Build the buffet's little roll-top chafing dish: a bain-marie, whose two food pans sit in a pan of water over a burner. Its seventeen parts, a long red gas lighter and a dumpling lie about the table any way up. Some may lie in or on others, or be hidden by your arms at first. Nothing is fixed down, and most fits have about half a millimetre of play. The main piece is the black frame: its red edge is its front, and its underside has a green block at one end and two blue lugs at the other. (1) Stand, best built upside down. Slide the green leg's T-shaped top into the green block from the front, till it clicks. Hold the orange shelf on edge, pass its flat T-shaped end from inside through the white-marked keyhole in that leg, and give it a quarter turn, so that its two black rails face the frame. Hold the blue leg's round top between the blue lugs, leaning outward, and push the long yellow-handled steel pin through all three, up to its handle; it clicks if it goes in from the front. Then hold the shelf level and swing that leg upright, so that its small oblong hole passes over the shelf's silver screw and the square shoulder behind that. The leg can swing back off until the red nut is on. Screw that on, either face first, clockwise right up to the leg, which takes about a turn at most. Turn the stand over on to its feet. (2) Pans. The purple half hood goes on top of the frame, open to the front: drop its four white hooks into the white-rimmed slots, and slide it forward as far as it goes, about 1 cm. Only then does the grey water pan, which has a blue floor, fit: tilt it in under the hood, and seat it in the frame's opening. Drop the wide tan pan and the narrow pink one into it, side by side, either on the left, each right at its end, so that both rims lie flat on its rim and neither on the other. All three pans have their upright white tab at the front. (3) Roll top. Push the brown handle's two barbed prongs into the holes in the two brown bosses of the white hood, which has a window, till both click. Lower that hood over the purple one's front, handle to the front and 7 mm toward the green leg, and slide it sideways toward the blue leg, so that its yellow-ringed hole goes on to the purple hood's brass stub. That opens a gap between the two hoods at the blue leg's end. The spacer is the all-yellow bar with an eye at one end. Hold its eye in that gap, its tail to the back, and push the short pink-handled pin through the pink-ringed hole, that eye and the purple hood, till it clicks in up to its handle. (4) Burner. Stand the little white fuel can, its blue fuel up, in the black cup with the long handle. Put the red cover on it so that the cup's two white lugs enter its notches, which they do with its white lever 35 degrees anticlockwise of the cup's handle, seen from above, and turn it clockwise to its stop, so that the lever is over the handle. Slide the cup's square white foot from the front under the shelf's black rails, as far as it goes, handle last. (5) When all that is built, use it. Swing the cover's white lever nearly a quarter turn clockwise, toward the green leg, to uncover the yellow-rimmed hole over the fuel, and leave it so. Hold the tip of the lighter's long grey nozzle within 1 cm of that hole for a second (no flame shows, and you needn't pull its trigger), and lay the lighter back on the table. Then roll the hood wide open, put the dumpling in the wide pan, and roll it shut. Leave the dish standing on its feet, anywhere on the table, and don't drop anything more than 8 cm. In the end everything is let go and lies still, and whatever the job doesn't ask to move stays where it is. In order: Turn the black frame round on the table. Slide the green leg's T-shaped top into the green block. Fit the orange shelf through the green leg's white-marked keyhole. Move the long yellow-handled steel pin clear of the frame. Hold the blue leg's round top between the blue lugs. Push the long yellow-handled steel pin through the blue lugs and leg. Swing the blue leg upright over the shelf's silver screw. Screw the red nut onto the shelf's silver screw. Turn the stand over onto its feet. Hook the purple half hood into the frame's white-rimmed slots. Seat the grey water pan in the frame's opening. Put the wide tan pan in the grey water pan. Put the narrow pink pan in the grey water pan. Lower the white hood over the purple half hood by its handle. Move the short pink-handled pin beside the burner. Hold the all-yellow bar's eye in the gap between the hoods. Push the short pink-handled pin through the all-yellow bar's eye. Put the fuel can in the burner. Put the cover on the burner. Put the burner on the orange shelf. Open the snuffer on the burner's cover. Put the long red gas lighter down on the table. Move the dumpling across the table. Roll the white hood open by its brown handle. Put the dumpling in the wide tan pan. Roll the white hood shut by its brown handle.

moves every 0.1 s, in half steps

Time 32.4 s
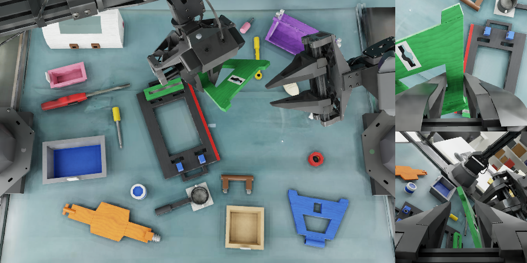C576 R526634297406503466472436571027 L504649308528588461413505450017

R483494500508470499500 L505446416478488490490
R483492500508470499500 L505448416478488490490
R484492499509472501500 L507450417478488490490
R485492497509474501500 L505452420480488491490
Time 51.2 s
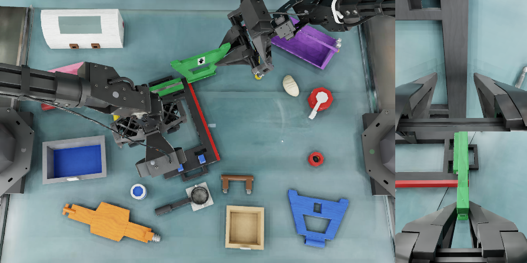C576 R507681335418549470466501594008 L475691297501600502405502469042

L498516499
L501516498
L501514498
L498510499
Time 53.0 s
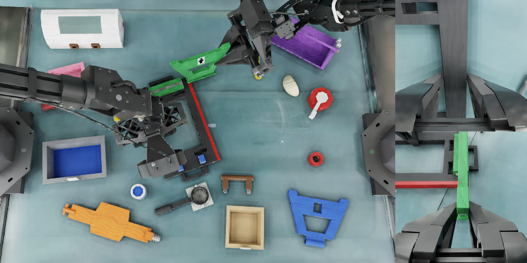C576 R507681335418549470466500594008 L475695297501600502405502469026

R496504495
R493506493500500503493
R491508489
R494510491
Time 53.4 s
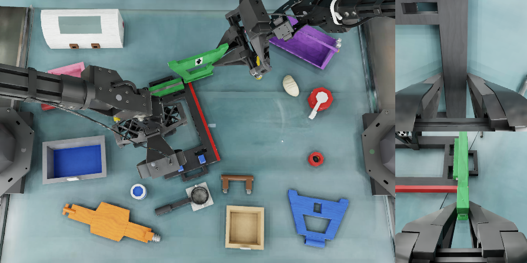C576 R505680334417547470466499594008 L475695297501600502405502469026

R499514494
R502514497
R504514498
R504514498
R504514498
R504516498
R504514498
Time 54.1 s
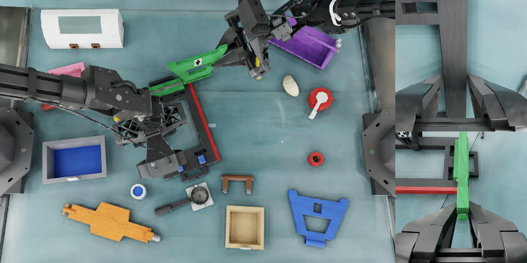C576 R505680334417547470465499594008 L475695297501600502405502470026

R504512498
R504510498
R504512498
R504512498
R504510498
R504510498
R504512498
R504512498
R504510498
R504508498
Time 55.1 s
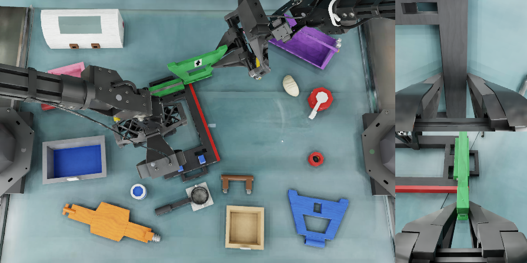C576 R505681334417547470465499594008 L475695297501600502405502470026

R504508498
R504506498
R501504498
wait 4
R495500497
R490502493
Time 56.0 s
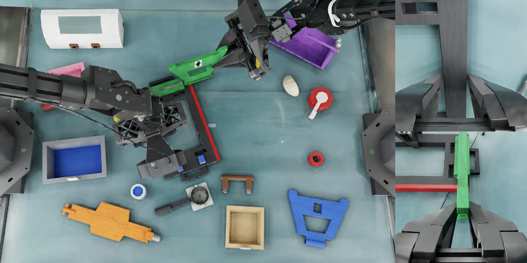C576 R505682333417547470466500594008 L475695297501600502405502470026

R487500491
R490502490
R490500493
R487500494
R487500491
R488500489
R488500489
R489500492
R489500492
R489500492
R489500492
R489500492
R490500490
R490500490
R490500490
R490500490
R490500490
R490500490
R490500490
R490500490
R490500493
R495500494
R500498493
R497500490
R495502489
R491500489
R488498486
R486498488
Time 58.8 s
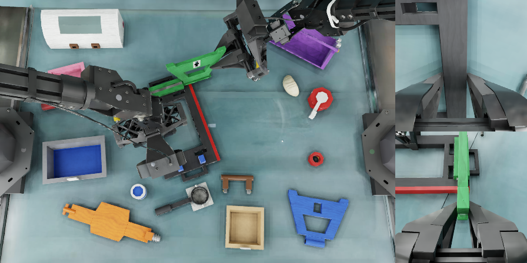C576 R504682333417547471467500594008 L475695297501600502405502469026

R488500486
R489500488
R489500488
R489500488
R489500488
R488500486
R488500486
R488500486
R488500486
R488500486
R488500486
R488500486
R488500486
R488500486
R498502489503494500493
R504502491504494501493
R510502492504494501493
R512502494503494500493
R507502493
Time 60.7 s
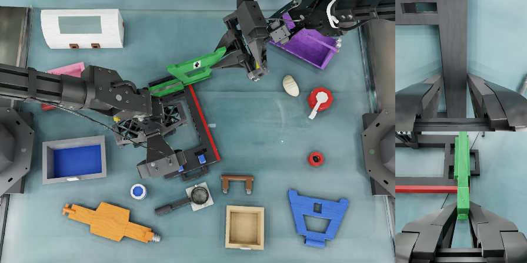C576 R504682333417547470465498594008 L475695297501600502405502469026

R503500492
R497500493
R493502493
R494500491
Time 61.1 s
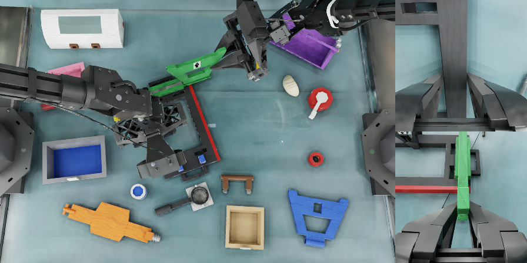C576 R504682333417547470465498594008 L475695297501600502405502469026

R494500491
R496500492
R496500492
R497500493
R496500492
R496500492
R496500492
R497502490
R497502490
R497500493
R497502493
R497500493
R497502493
R497500493
R505500496
R513498499
R517498500
R512500501
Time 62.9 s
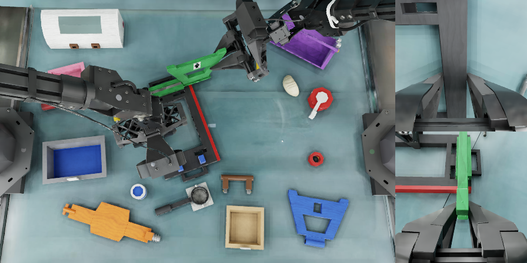C576 R504682333417548470465498594008 L475695297501600502405502470026

R503500502
R498500499
R495498494
R495498494
R495498494
R493498495
R495498494
R496500495
R496498495
R495500497
R498500496
R496500495
R496498495
R498500496
R496498495
R498500496
R496500495
R495498497
R496500495
R506498502500498497493
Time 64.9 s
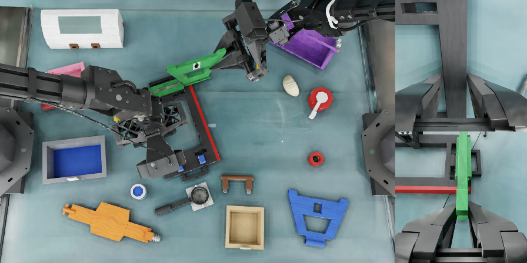C576 R504682332417548470465498594008 L475695297501600502405502470026

R513498506
R518498510
R511498505
R504498501
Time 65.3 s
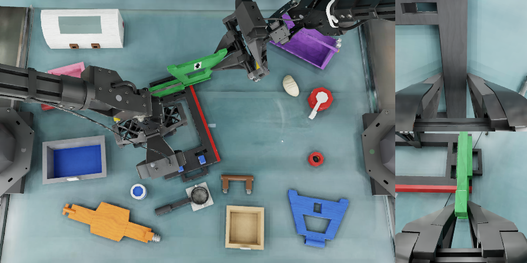C576 R504682332418548469464500593007 L475695296502600502405502470026

R503498502
R498496503
R492496501
R492494501
R493496500
R493496500
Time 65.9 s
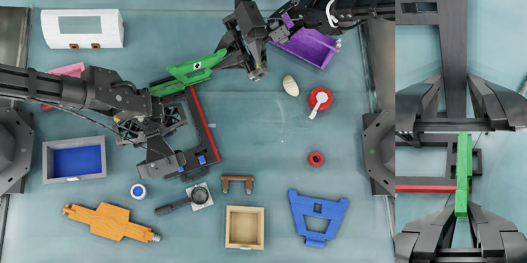C576 R504682332418549469464500593007 L475695296502600502405502470026

R493496500
R494496498
R496498499
R494496501
R496498499
R496498499
R496498499
R496498499
R496498499
R496496499
R496496499
R496496499
R496496499
R506496502501498498493
R515496506501498496493
R521498508
R513494506
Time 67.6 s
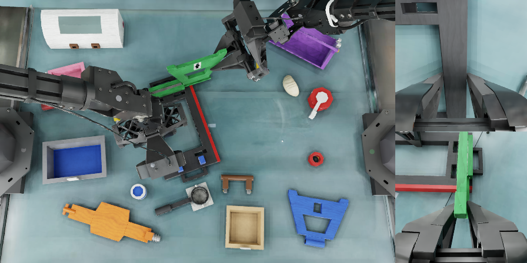C576 R504682332419550468464500593007 L475695296502600502405502470026

R506492509
R504492508
R500496507
R495498504
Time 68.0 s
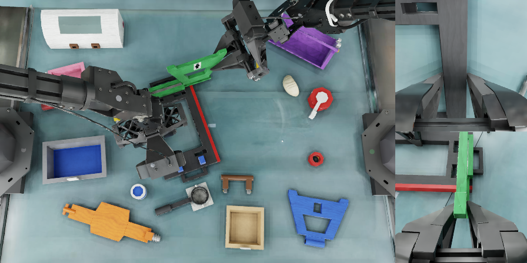C576 R504682332420551468463500593008 L475695296502600502405502470026

R494498501
R496496502
R498496503
R498494503
R498496503
R498496503
R498496503
R500496503
R500496503
R500496503
R500496503
R500496503
R500496503
R500496503
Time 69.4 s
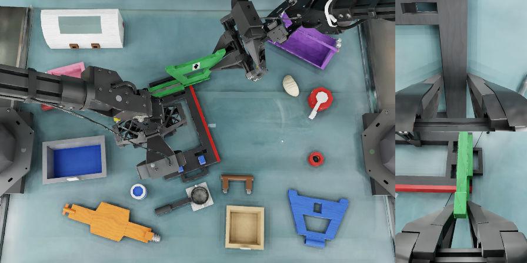C576 R504682332420551468463500593008 L475695296501600502405502470026

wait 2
R510496507500502500493
R518496510498502499493
R519494511
R511496508
R502498504
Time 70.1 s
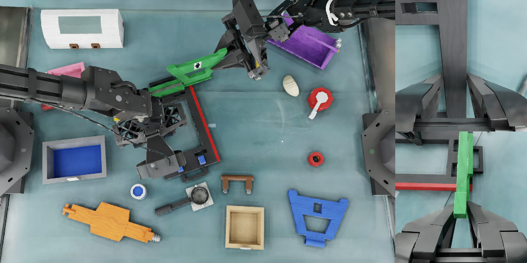C576 R505682332420551468463501593008 L475695296501600502405502470026

R500500503
R497498500
R494496498
R492496497
R493496500
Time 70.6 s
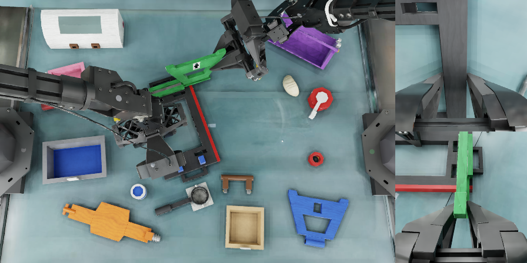C576 R504682332420551468464501593008 L475695296501600502405502470026

R495496504
hold
R498498503
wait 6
R510500507499500502493
R518502510499500504493
R522504513498500506493
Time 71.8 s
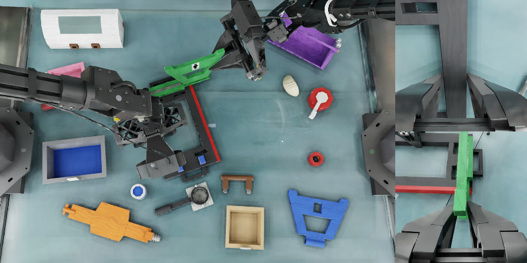C576 R504682332420551468463500593008 L475695296502600502405502470026

R522504513
R514504508
R506504499
R505506493 L501500496
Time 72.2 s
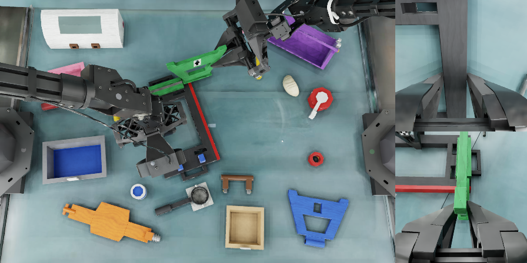C576 R504681334418548468464500593008 L475695297501600502405502469026

R501508496 L502500494
R495508494 L501500496
R495508494 L502500494
R498508496 L501500496
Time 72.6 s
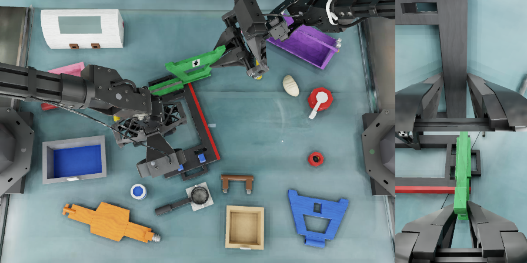C576 R504681334418548469464500593008 L475695297501600502405502469026

R499506492 L502500494
R499506492 L502500494
R500506493 L502500494
R500506493 L502500494
R500506493 L501500496
R500506493 L501500496
R500506493 L502500497
R500506493 L501500496
R500504493 L501500496
R500502493 L501500496
R500502493 L501500496
R499502494 L501500496
R499502494 L501500496
R500502493
R500502493
R499502494
R499502494
R501502496
R500502493
R510502497499496502493
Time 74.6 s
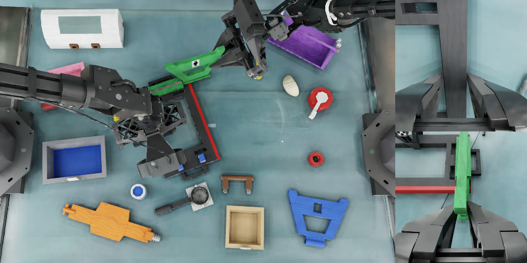C576 R504681333418549469465501593008 L475695297501600502405502469026

R518504498499492502493
R520504499499492502493
R511504505
R501504508
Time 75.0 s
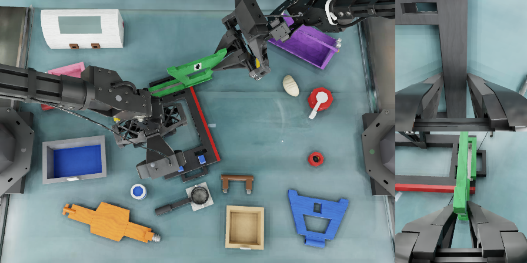C576 R505682332419548465461501592008 L475695297502600502405502470026

R499504512
R495504507
R492504504
R493504503
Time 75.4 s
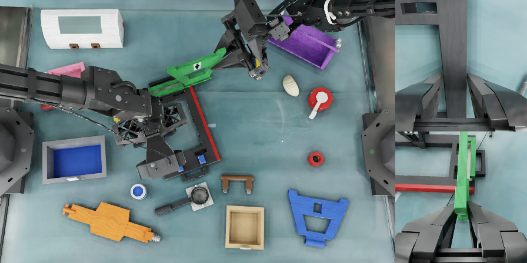C576 R504682332419547465460501592008 L475695296502600502405502470026

R493502503
R493502503
R494502501
R494502501
R494502501
R494502501
R494502501
R496502499
R496502499
R496502499
R496502499
R496502499
R496502499
R496502499
R496502499
R500502500
R505502503
R505502503
R507504505
R505502503
R507504505
R505502503
R505502503
R505502503
R507504505
R507504505
R507504505
R505504503
R505502503
R505504503
R507504505
R505504503
R508504503502506501493
R511506505503510502493
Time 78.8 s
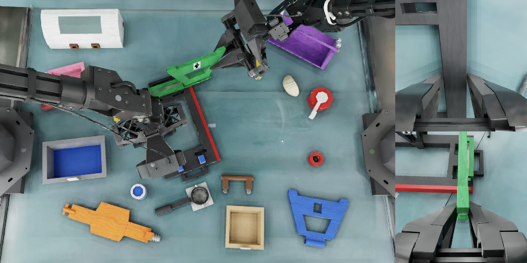C576 R504682333418547466462500592008 L475695296501600502405502469026

R511504505502510501493
R509502504500506500493
R508502506
R508500506
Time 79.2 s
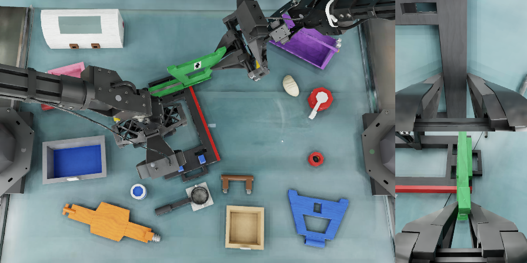C576 R504682333417546468464500593008 L475695296501600502405502469026

R508502506
R508500506
R508500506
R508502506
R508500506
R508502506
R508500506
R508502506
R508500506
R511502508504504498493
R516502511504504498493
R511502508
R508502506500502500493
R508502506
R508502506
R508502506
R508502506
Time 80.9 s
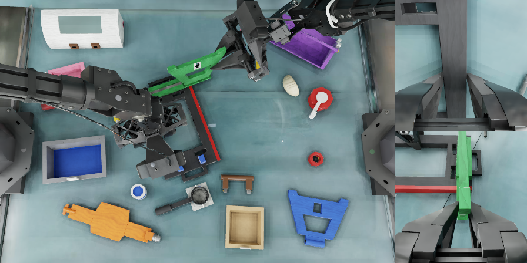C576 R504682333417546469464499593008 L475695296501600502405502469026

R508502506
R507502505
R507502505
R507502505
R507502505
R507500505
R507502505
R507500505
R507502505
R507500505
R508502503
R508502506502502497493
R511502508504506498493
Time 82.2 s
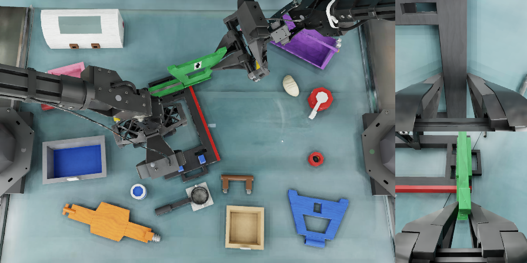C576 R505682333417546470465499594008 L475695296501600502405502470026

R511502508504504498493
R508500506
R505500506
R505500506
R505500506
R507498505
R507498505
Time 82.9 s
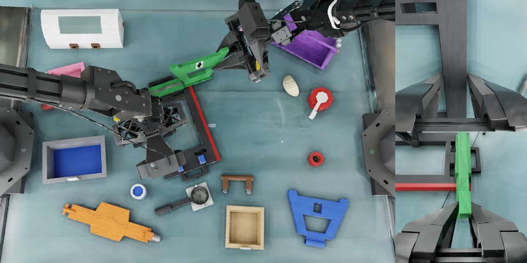C576 R505682333417547471466498594008 L475695296501600502405502470026

R505498506
R505498506
R505498506
R505498506
R505498506
R505498506
R503498502
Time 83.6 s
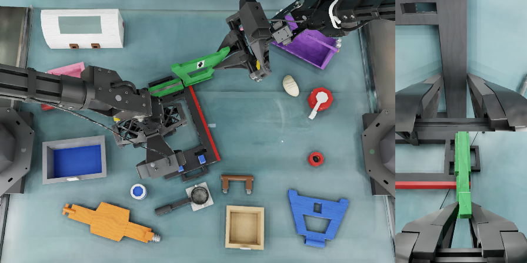C576 R506683333417548471466498594008 L475695296501600502405502470026

R502498504
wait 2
R500498503
R498496503500504500493
R499496502
R499496502
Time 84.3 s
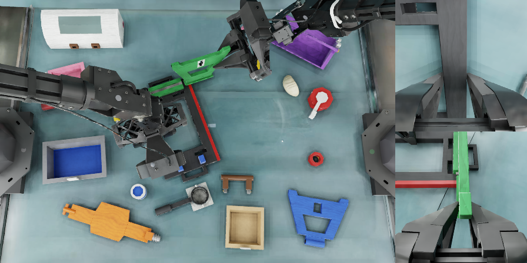C576 R506683334417548472467498594008 L475695296501600502405502470026

R497496500
R497496500
R497496500
R497496500
R497496500
R497496500
R497496500
R498496499
hold
R498496499
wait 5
R500500497501498498493
R501500496
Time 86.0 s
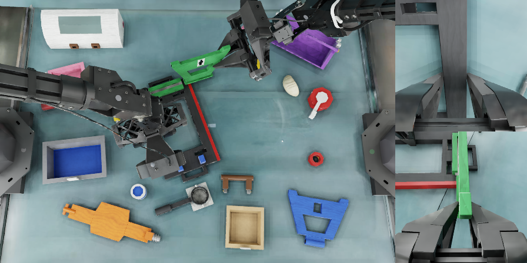C576 R506682334417548473468498595008 L475695296501600502405502470026

R495500494
R491502491
R490502490
R486500488
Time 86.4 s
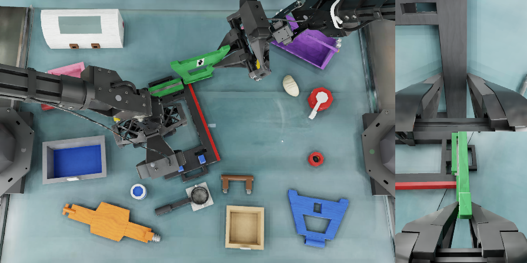C576 R505682334417549473469498595008 L475695296501600502405502470026

R482498487
R482498490
R486498492
R490500498
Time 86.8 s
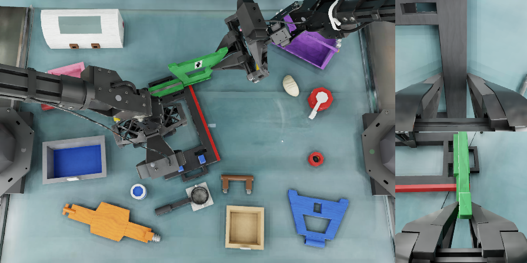C576 R505682333417549473468498595008 L475695296501600502405502470026

R490500498
R490500498
R490500498
R490500498
R490500498
R491500496
R492502497
R495502494
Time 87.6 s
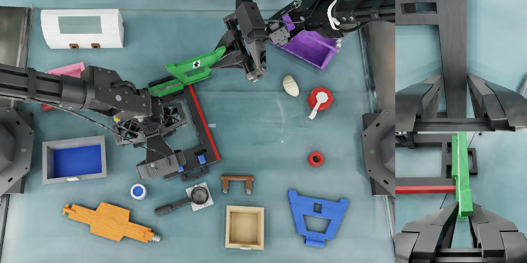C576 R504682333417549473468498595008 L475695296501600502405502470026

R496504495
R498502496
R498502496
R498502496
R498502496
R498502496
R498502496
R498502496
R500502497
R500502497
R500502497
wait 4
R512504501501502498493
R519506501
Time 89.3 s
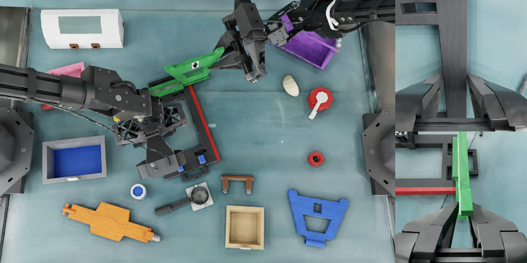C576 R503682333417549473468497595008 L475695296501600502405502470026

R520506502
R516502501
R508500499
R507500497
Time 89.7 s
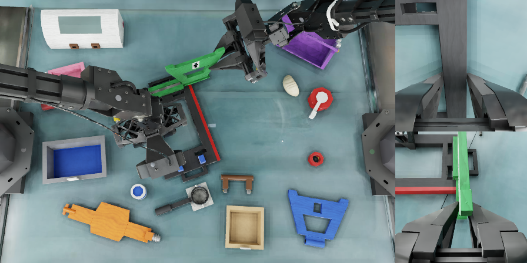C576 R503682333417548473468497595008 L475695296501600502405502470026

R502500497
R497504498
R495504497
R498502496
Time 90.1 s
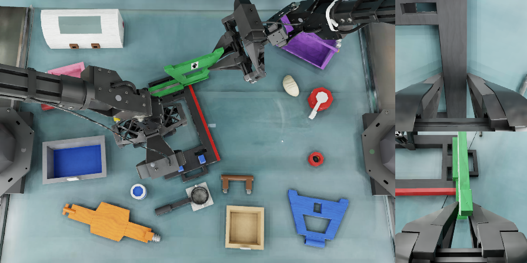C576 R503682333417549474468497595008 L475695296501600502405502470026

R502502497
hold
R502502497
hold
R502504497
R503502500
R503502500
R504502498
R504502498
R504502498
R504504498
R504504498
hold
R490500493500502497493
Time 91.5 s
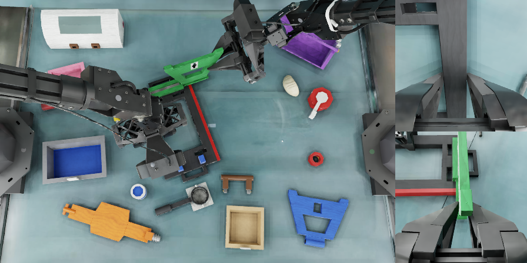C576 R503682333417549474469497595008 L475695296501600502405502470026

R476500488
R467502484
R460502484500496503493
R460504484500498500493
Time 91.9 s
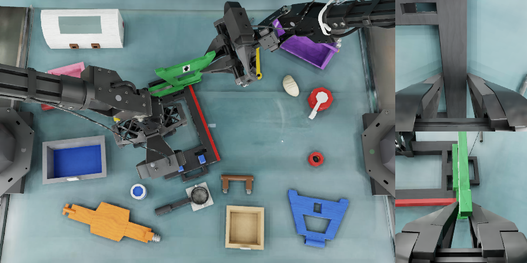C576 R498682331417550475469497595008 L475695296501600502405502470026

R459502481500502497493
R460502484500500500493
R459502486498498503493
R461504485
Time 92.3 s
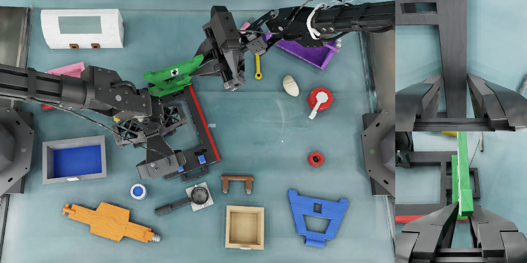C576 R491682328417549475469497595008 L475695296501600502405502469026

R466502486498500499493
R472502488
R480502491
R481502492
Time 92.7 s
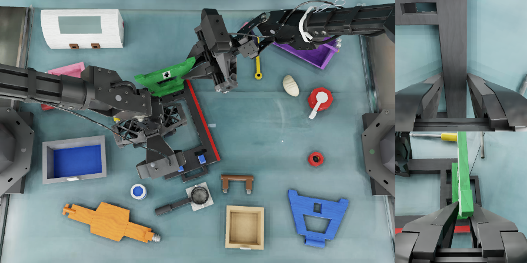C576 R488682327417550475470497595008 L475695296501600502405502469026

R481502492
R480502491
R478502490
R481502492
